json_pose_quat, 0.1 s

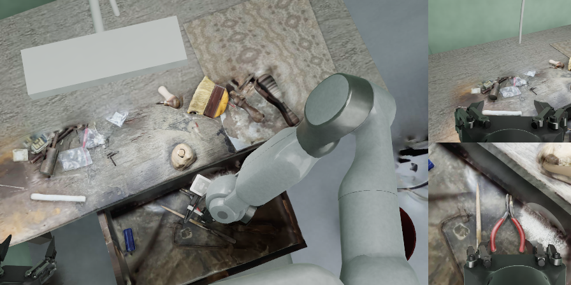R 313 -44 -72, 11 13 -98, 76 -65 0, 63. L 295 331 224, 78 -22 -58, -27 -96 1, 89. Camera 118 -10 1330, 25 -6 -97, -24 -97 0
{"right": {"position": [0.313, -0.044, -0.072], "rotation": [0.037, -0.906, -0.415, -0.080], "gripper": 0.063}, "left": {"position": [0.295, 0.331, 0.224], "rotation": [0.067, 0.881, -0.117, 0.454], "gripper": 0.089}}

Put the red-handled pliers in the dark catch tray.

{"right": {"position": [0.313, -0.043, -0.078], "rotation": [0.039, -0.906, -0.415, -0.079], "gripper": 0.022}}
